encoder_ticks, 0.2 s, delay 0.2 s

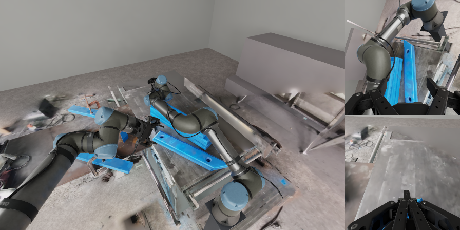R joints -81 -155 -29 -48 90 1, 1029 -345 164, 62 8 -78, 14 -99 1, 0. L joints -116 -91 -99 -57 49 121, 368 -153 374, -6 -72 -69, -41 65 -64, 88. Camera -154 29 993, 67 -33 -66, -44 -90 0
1127,283,1715,1500,3074,2054,0,724,1008,922,1404,2603,3430,88

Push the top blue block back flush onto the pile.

1129,273,1730,1500,3072,2060,0,724,1008,922,1404,2603,3430,87
